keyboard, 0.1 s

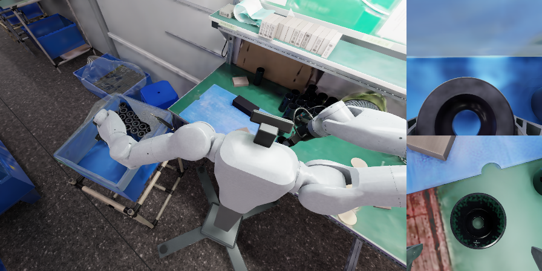R 393 708 457, -20 94 28, 82 0 58, 77. L -592 932 632, -49 84 22, 40 0 91, 51. Camera 860, 0 83 56, 100 0 0

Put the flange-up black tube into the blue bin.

R> x1 L> f6 x17
